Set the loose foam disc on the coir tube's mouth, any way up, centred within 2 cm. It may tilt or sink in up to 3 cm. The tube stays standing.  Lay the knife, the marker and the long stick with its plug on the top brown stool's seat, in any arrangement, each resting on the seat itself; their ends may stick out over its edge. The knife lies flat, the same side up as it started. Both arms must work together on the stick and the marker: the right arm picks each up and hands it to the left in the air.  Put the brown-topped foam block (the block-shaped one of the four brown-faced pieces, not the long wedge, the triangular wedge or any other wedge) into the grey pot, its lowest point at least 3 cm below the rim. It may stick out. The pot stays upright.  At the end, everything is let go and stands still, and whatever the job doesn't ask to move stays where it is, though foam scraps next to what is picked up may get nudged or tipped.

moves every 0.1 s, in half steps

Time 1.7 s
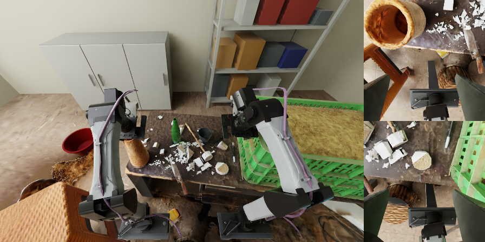C546 R557629346501588547600498502087 L442628341501587549600500498087

R501510510500492500500 L527514498502512499500
R502520520498486501500 L554528498501524497500
R505536534497474499495 L594544493505542496500
R505546542496466499495 L622548489511554494500
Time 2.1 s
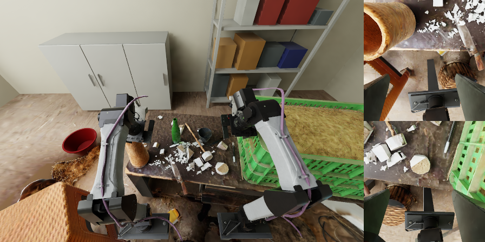C546 R558632350498588547600498508084 L452636342508588546599499485087

R505558549493456498493 L641552482512562492500
R504564553493450498500 L645556481510564493500
R503566556493446498494 L644562484508566491500
R503564556493444498500 L643564482506566492500
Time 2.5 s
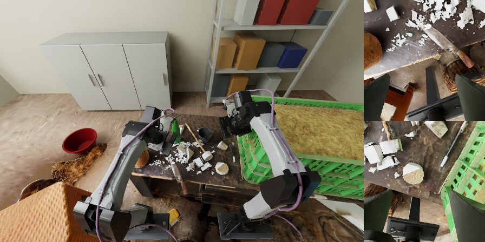C546 R559643359490590542596497528077 L476648341527586543587497451087

R501564556494442500494 L643564482508568491500
R502564558496442499495 L643562482508568491500
R502564558496442501494 L641566481506568492500
R502566558496442501500 L643572482502568493500
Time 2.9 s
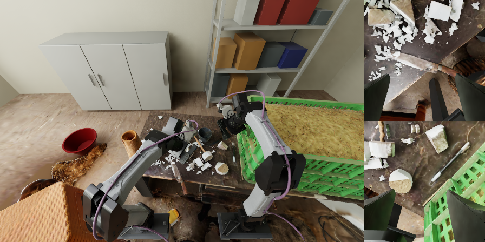C546 R560654368481592533585498552070 L500660340545582535564497424087

R503562562499442503500 L643578480501570496500
R502556566501442502500 L643576480502572493500
R502546573505444503500 L642574478504572492500
R501540575508446504500 L642574478504574492500
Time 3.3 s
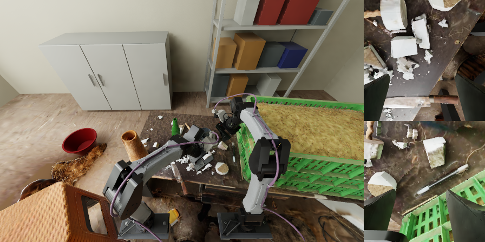C546 R561668377474594522569502572069 L523674338555581517534497406087

R500540565508452504500 L639568483504570492500
R500542552508458504500 L641554495505568490500
R498540539508470504500 L639528515508558485500
R498534534510478505500 L633516523509550481500
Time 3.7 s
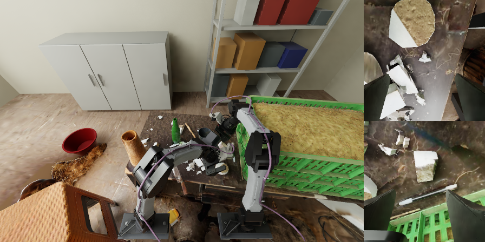C546 R562676383471594517555502584069 L543689337557582497504494400087

R497528524508486506500 L608508522507538483500
R497532509502492506500 L586506519506530486500
R498528501497496505500 L558492511506520486500
R497520499 L539484504505514488500
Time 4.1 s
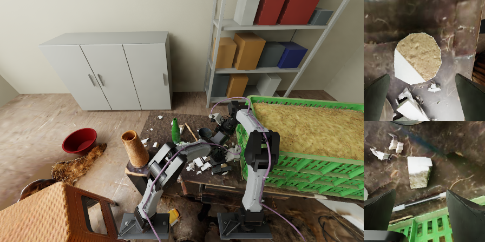C546 R562679385470594518552500585069 L552693340558581492493495400087

R498512501 L528478504505510488500
R497508503 L528478504505508488500
R497508503 L528478504503508489500
R497508503 L526478502503508491500
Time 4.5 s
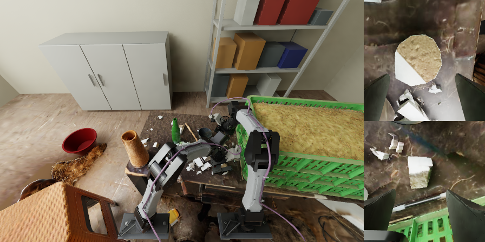C546 R562680385469594518552501585069 L553693340559580492492496400087

R497508503 L526478502503508491500
R497508503 L524480503503508491500
R497508503 L524480503503508491500
R497508503 L524480503503508491500
R498508501 L524480503503508491500
R499506503 L524480503503508491500
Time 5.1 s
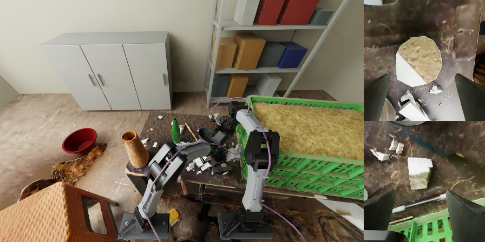C546 R561680385469593518552501586069 L554692340560579491490496401087

R499506503 L521484502502506493500
R499506503 L515490500
R499506503 L506496498
R499504503 L502500499
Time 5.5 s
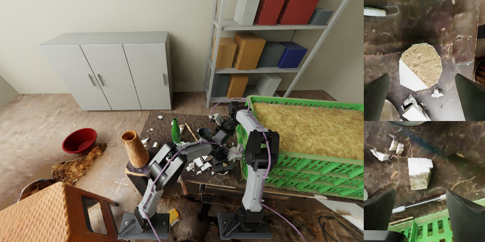C546 R561680385468593518552501586069 L556690340562578491488497401087

hold
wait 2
R499516498 L504512501500500500495
R499532496 L508520504500500500495
R499550490 L509534503500500500495
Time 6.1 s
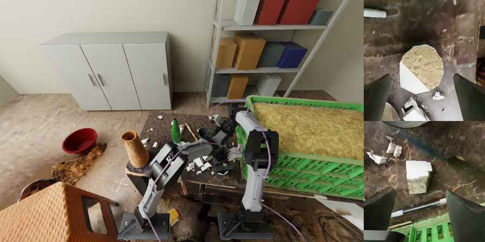C546 R561684385468593518551501586069 L557692341562578491488498401083

R498554488 L507542502
R499550490 L502544499
R497546490 L494548494
R498538494 L488546489495500504500
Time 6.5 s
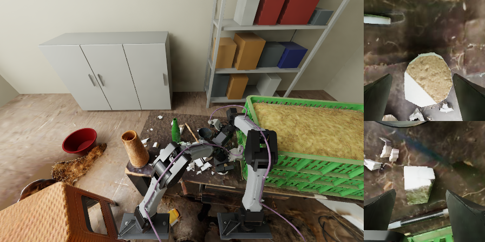C546 R561692385468593519551501586069 L559696343564576492488500401081

R498532494 L485546486494500506500
R498520494497498499460 L485538486494498506464
R498510494498498501460 L486530488495498506464
R499506496500500500464 L484524488495498506480
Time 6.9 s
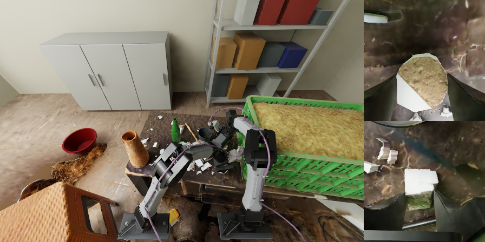C546 R561695384468593518551501586035 L559698343564576492488500401062

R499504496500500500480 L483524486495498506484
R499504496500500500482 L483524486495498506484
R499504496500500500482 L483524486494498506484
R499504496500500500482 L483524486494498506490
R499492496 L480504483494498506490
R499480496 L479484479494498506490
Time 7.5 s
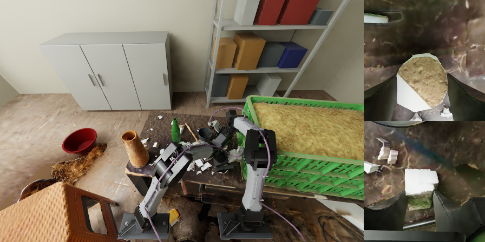C546 R561695384468593518551501586034 L559698343564576492488500401062

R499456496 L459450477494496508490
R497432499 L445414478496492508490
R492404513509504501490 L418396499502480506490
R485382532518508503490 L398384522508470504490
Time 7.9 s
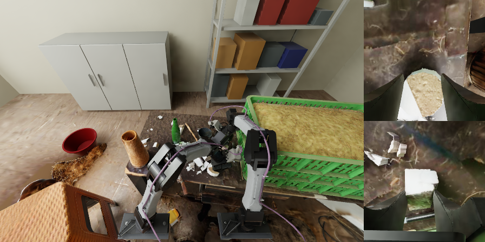C546 R561691382468594513551505586034 L551688338559580489489494401048

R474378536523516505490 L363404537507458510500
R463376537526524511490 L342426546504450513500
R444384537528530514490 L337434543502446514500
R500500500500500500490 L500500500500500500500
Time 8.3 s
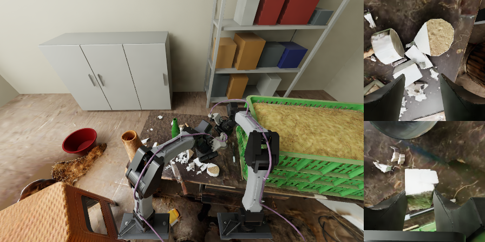C546 R558681386466591523559501581034 L531676345557582503510496401046

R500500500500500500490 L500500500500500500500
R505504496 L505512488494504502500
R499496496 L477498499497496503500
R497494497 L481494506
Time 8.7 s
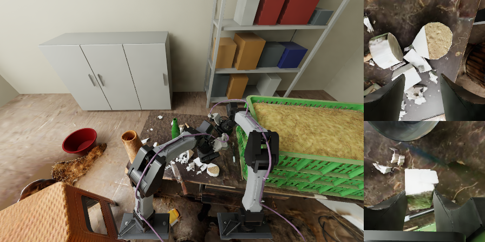C546 R558681386466591523558501582034 L533677343556583500507495400046

R497496497 L486492502
R497496497 L486492502
R487480498501502502490 L490496501500506500526
R479466498504502505490 L493500498500516500526
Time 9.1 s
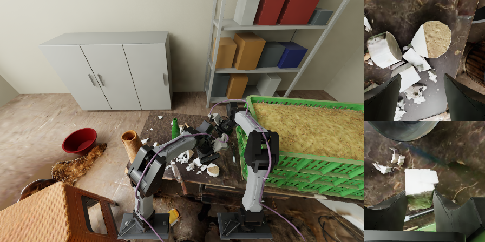C546 R558681386466591523558501582034 L533678343556583498505494400064

R462446506507504510490 L501504497502532499518
R445428511511506515490 L508510499502544499500
R421412527517506520490 L512516498501554497506
R408400540522508522490 L516514499503560495500
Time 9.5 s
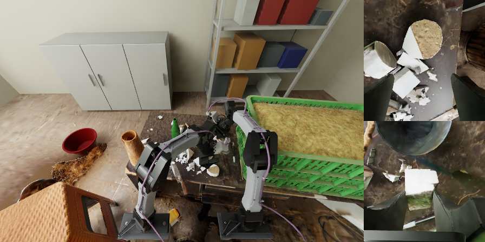C546 R551678388462589525559503581034 L534680341552584483484490402077

R404408549524508524490 L518512498504562492505
R406420553522510524490 L521512500506564492500
R420442544517510522490 L522512497505566490505
R432460538512508519490 L524514497505566490500
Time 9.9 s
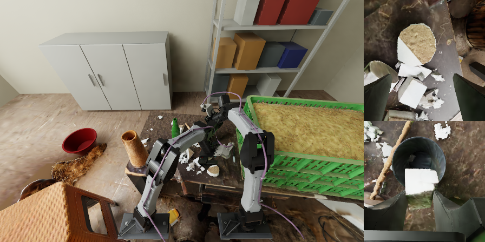C546 R539669396454581536561499580034 L536683340544583466454488412083

R453482523507506515490 L524518497505562490505
R467492517503506510490 L523522495505558490500
R478490509502504508490 L518522496505546490500
R482492502 L512522498504532492500
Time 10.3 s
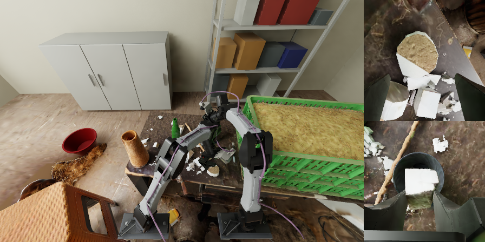C546 R536668399451578540562499578034 L539686340536582456432491427086

R483496499 L508512498503520495500
R484496497 L504504499501510497500
R484496497
R484496497
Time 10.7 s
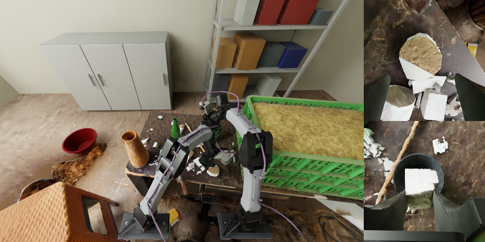C546 R536668399451577540562500578034 L540687340535582455428493431086

R486496496 L497502497
R484496497 L496502495
R486496496 L499502496
R484496497 L499502496
R486496496 L499502496
R486496496 L499502496
R486496496 L499502496
R486496496 L497502497
R486496496
R486496496
R487496498
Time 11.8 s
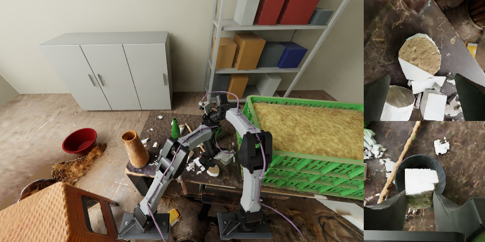C546 R535668399450577539563500578034 L540687340535582455427493432086

R491496499
R496496499
hold
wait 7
R499508504 L503512495
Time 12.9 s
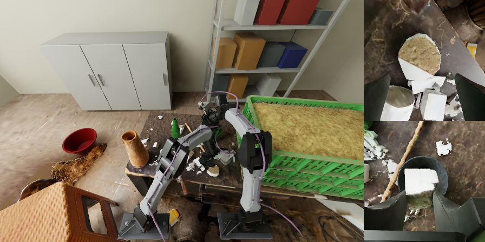C546 R534668399450577539563501578034 L540687339534582454427493432086

R501520508 L506522492
R501536508 L509534489
R503556501 L513540489
R502564499493500498490 L510542491
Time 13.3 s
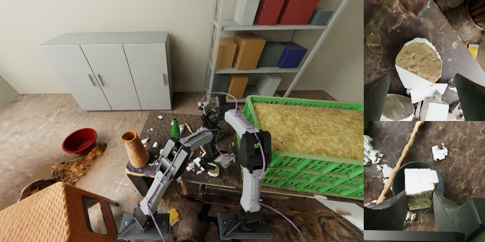C546 R533671401450576542563499578034 L541692338534582454426493433086

R503564495491500499490 L506544492
R503558495493500498490 L503544495
R505552494 L501542496
R504546492 L501536496
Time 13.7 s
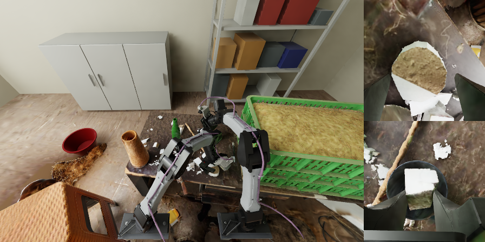C546 R533678401450576541563500578034 L542699338534582454427493433086

R504542492 L501530496
R505532494496500499514 L501520497498498501460
R503524495496500499510 L501512497498498501460
R503518495496500499507 L501508497498498501472
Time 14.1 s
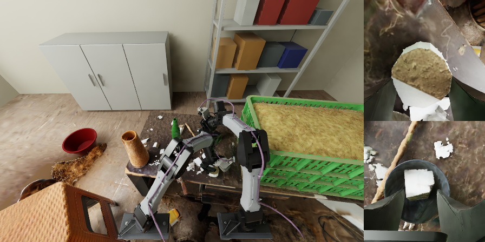C546 R533680401450576541563500578044 L541701337534582454427492433063

R503518495 L502506499498498501479
R503518495 L502506499500498500479
R503518495 L502506499501498502479
R503518495 L502506499
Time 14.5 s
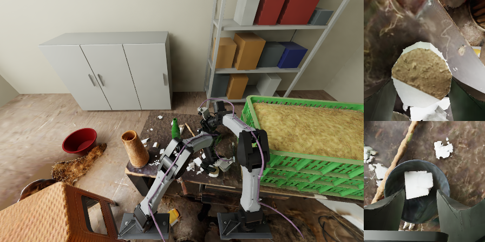C546 R533680401450576541563500578044 L541701337534582454427492433062

R503518495 L502506499
R503516495 L502506499
R503510497 L502506499
L502506499
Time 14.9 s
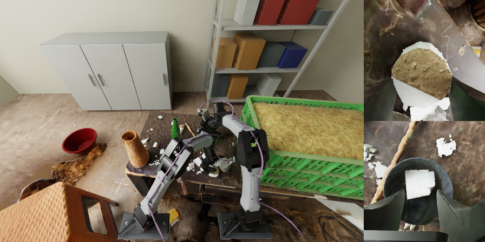C546 R533682400450577539563501578044 L541701337534582454427492432062

L502506499
L502506499
L500506500
R503492501 L498494501
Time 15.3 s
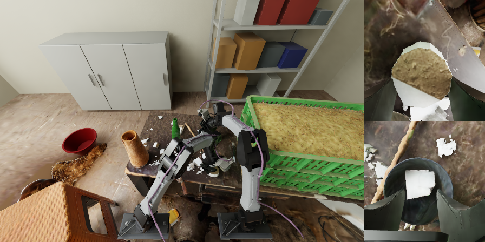C546 R533682400450577539563501578044 L542701337534582454427492432062

R503484501 L494482502
R503472501 L487454504
R503460503 L480426509502498499490
R501444508504502499500 L462396520505490496490
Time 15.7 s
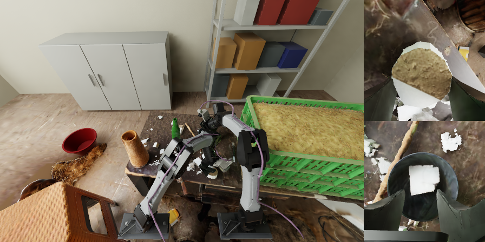C546 R534682398450579536563504578044 L538699334530581449428484432062

R498430513508502499500 L449372531510482493490
R497432509507506496500 L416352539514466491490
R494434502506510494500 L393350538515454495490
R492440496505514490500 L372362528511444501490
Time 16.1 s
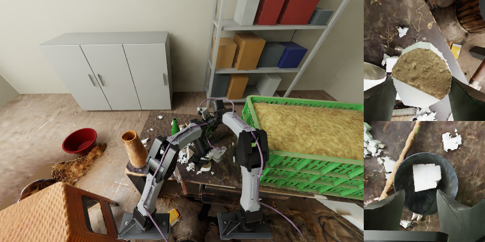C546 R533679397452581534564505577044 L525680338539581457440487421062

R494442489507518487500 L369378523508440506490
R495442485508524485495 L373390523507434508490
R499444477507528483495 L378394524507432510490
R501454464504530480495 L388398525507430510490
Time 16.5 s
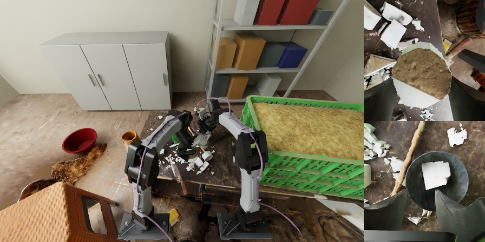C546 R530678394460584536570502571039 L505665342548584473471486405062

R504470459502532479500 L395402527509430510490
R505478456501534477500 L405404532513430507490
R509480455502536479500 L410400533514428506490
R509476455503536478500 L413400530516426505490
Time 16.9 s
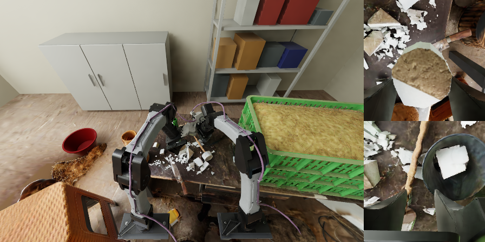C546 R528680386473589536578498562037 L491655347550586491506486401062

R511474457505538477500 L414404527514426506490
R511476461508536479495 L414408521513426507490
R511482463509534481495 L413414517512424505490
R514486470509530482500 L412418513510424505490
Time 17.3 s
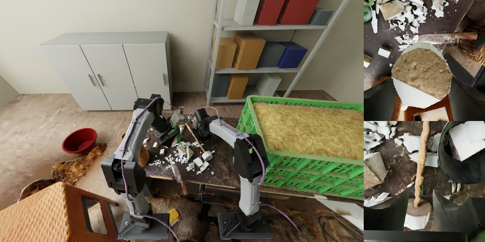C546 R527684378487592536585492552033 L479645351547587510542488410062

R514488479510526486500 L409418510510424505490
R515488487513522489500 L408420506510424505490
R513488494514518491500 L404424503510424505490
R510486499515512493500 L399428500512424505490
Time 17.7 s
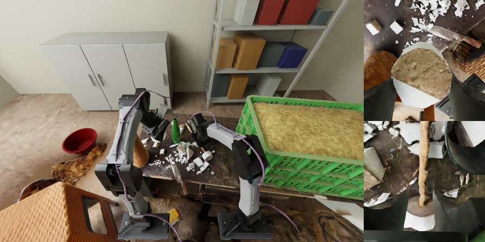C546 R527689374495593536589488545033 L466638354539588526572489431062

R508484506513508496500 L396430497512424505490
R508482506513506496500 L396436495513424507490
R509482508511506496500 L396438497513424508490
R508478506511504496500 L395444500515424508490
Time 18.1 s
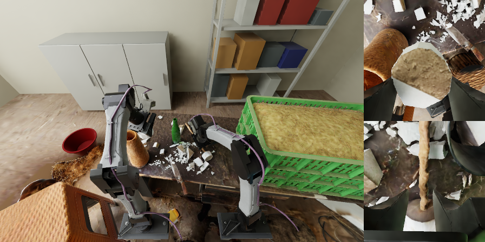C546 R527691374496593538589487543033 L451633355525589539592490462062

R507474508511504496500 L392444503517424507490
R507472508510504497500 L392450505519424507490
R507470508510504497500 L393452507519424509490
R507470508511504496500 L407468504517432507490
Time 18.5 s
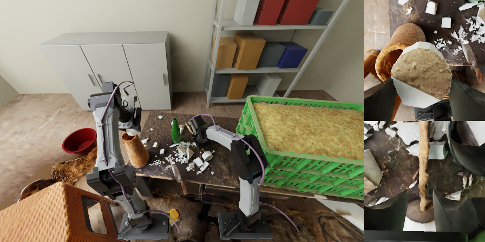C546 R528692374496593538589487543033 L436630358508586550600493496062

R507470508511504496500 L419480503515440508490
R507470508510504497500 L443496493510458505490
R506470506510504497500 L462508480506472505490
R504470507510504497500 L476494478506482506490
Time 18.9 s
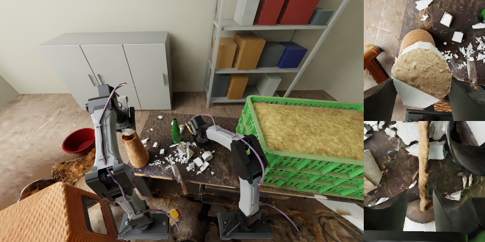C546 R528692374496592538589487543033 L429634360499585552599493514062

R505470509510504497500 L482478476509486508490
R507470508510502497500 L483468478509490510490
R505470509510502497500 L483468480509490508490
R507470508510502497500 L483470480507492508490
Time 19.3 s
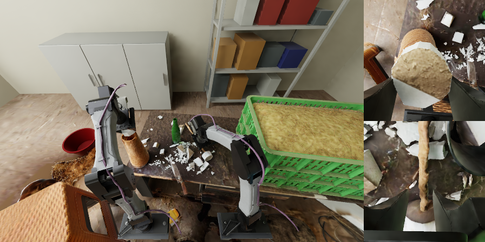C546 R528692374496592538589487543033 L429634360498585552598493516062

R507470508510502497500 L484470482507492508490
R506470506510502497500 L484470482507492508490
R505470509510502497500 L484470482507492508490
R507470508510502497500 L484470482507492508490
R505470509510502497500 L484470482507492508490
R505470509510502497500 L486472483509492508490
R507470508510502497500 L490476488508494506490
R507470508510502497500 L494486494505498503490
